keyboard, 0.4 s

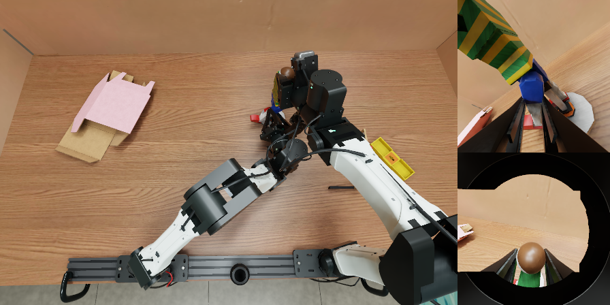R 150 541 415, -26 34 90, 96 1 27, 43. L 137 690 387, -14 5 99, 76 65 8, 25. Camera 784, 0 94 35, 100 0 0

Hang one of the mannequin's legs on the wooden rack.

R> x8 L> a5 r5 k2 j15 x10
